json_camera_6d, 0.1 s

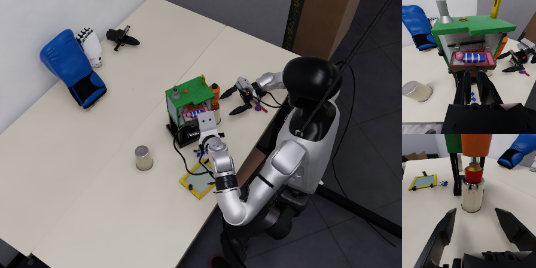R 95 -105 1504, -87 49 3, -41 -76 51, 75. L -5 -34 1306, -29 -53 80, 95 -24 18, 10. Camera 1237, 0 -56 -83
{"right": {"position": [0.095, -0.105, 1.504], "rotation": [-0.271, -0.428, -0.862, -0.415, -0.757, 0.506], "gripper": 0.075}, "left": {"position": [-0.005, -0.034, 1.306], "rotation": [-0.099, -0.811, -0.577, 0.953, -0.244, 0.179], "gripper": 0.010}}

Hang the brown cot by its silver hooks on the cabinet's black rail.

{"right": {"position": [0.096, -0.105, 1.505], "rotation": [-0.271, -0.426, -0.863, -0.415, -0.757, 0.504], "gripper": 0.076}, "left": {"position": [-0.005, -0.042, 1.319], "rotation": [-0.144, -0.807, -0.573, 0.927, -0.312, 0.206], "gripper": 0.000}}
